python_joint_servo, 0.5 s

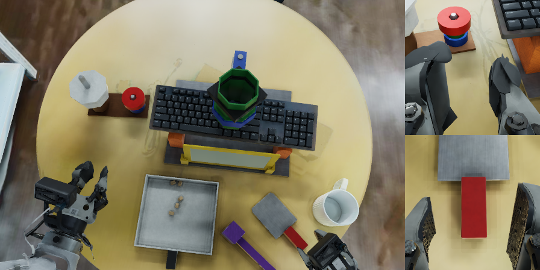R joints -49 4 -3 -127 -41 4 -5, 259 -230 97, 52 57 -64, 74 -67 1, 52. L joints 75 -9 -15 -132 12 46 50, 335 274 217, 98 -11 -17, -12 -99 0, 23. Camera 221 22 918, 31 5 -95, 16 -99 0
right.servo_j([-0.851, 0.069, -0.046, -2.218, -0.709, 0.073, -0.084])
right.gripper.move(0.052)
left.servo_j([1.313, -0.160, -0.263, -2.307, 0.216, 0.810, 0.864])
left.gripper.move(0.023)

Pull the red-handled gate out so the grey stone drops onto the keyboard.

finish()
